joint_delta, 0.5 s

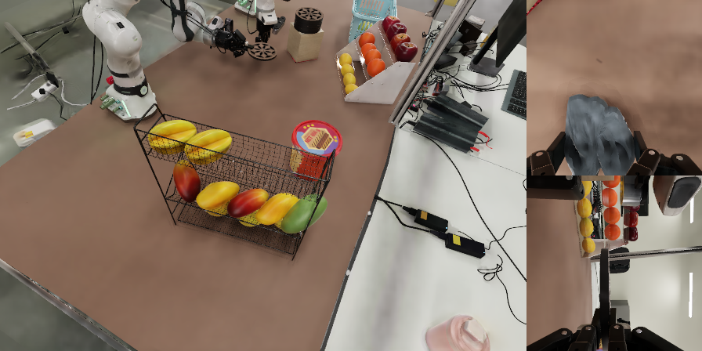R joints 70 35 20 -130 -100 81 73, 266 -58 140, 100 7 0, 0 0 100, 10. L joints -38 19 -20 -143 18 159 -78, 231 134 25, -1 1 -100, 9 -100 -1, 75. Camera 855 -1143 871, -23 54 -81, 88 47 6

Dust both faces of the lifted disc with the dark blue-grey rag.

R500500500500500500500490 L469544527522537527480465
